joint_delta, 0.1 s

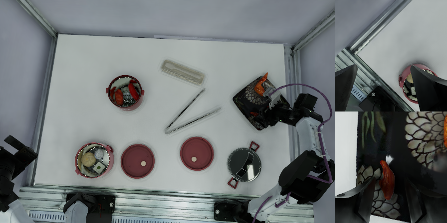R joints -25 124 86 -45 -41 -63, 415 -395 28, 37 56 -74, 70 -69 -17, 50. L joints 46 61 72 -62 0 0, 170 488 256, 44 46 -77, 72 -69 0, 90. Camera 197 -1 1009, 21 1 -98, 6 -100 0

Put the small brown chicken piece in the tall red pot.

R501504500499502504497 L500500500500500500501
